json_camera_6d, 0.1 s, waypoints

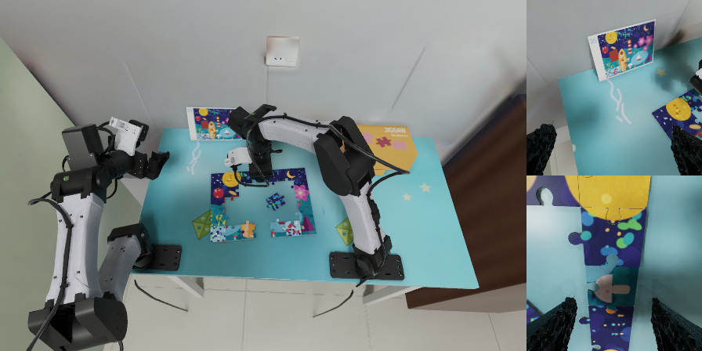R -12 -13 923, -1 49 87, -9 -87 48, 62. L -295 -67 761, 35 -36 86, 90 37 -22, 94. Camera 826, 1 -50 -87
{"right": {"position": [-0.012, -0.013, 0.923], "rotation": [-0.996, 0.074, -0.057, -0.092, -0.871, 0.483], "gripper": 0.062}, "left": {"position": [-0.295, -0.067, 0.761], "rotation": [0.243, -0.856, -0.456, 0.903, 0.371, -0.215], "gripper": 0.094}}

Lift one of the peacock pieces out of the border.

{"right": {"position": [-0.018, -0.008, 0.931], "rotation": [-0.996, 0.068, -0.056, -0.086, -0.872, 0.482], "gripper": 0.061}, "left": {"position": [-0.295, -0.067, 0.761], "rotation": [0.243, -0.854, -0.460, 0.904, 0.371, -0.212], "gripper": 0.094}}
